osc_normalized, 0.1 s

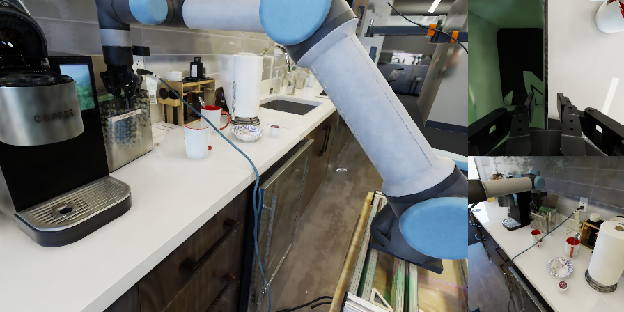R 782 158 193, -1 -1 -100, -98 -19 1, 30. Camera 124 636 378, 45 -79 -41, -85 -52 6

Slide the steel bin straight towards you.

[0.000, 0.000, 0.000, 0.000, 0.000, 0.000, 0.29]
